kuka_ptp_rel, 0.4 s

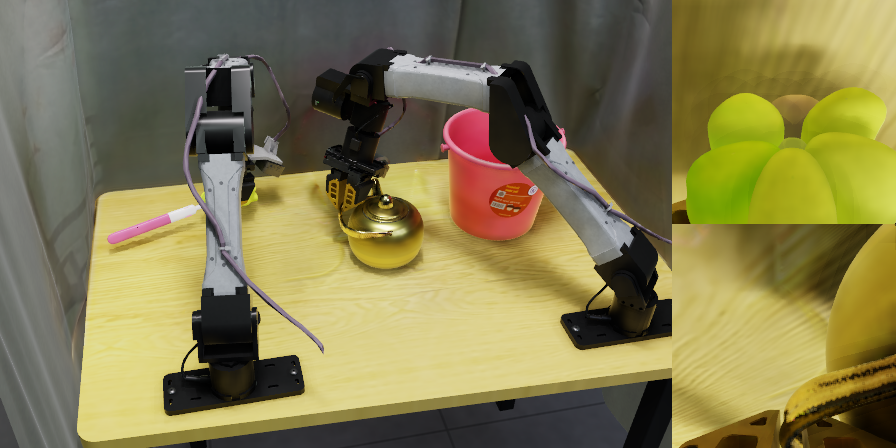R joints 46 140 133 -78 -21 88, 297 85 85, -21 31 -93, -67 -74 -9, 8. L joints -8 133 112 -76 -8 64, 421 278 39, -10 15 -98, -95 -31 5, 43. Camera -731 306 852, 78 -16 -61, -20 -98 0

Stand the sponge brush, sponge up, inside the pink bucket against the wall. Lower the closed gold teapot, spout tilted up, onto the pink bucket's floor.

R: PTP_REL {A1 -0.06, A2 0.04, A3 0.08, A4 -0.01, A5 -0.37, A6 0.23}
R: GRIP(0.0)
L: PTP_REL {A1 0.26, A2 -1.77, A3 1.66, A4 -3.21, A5 0.45, A6 -0.05}
L: GRIP(0.0)
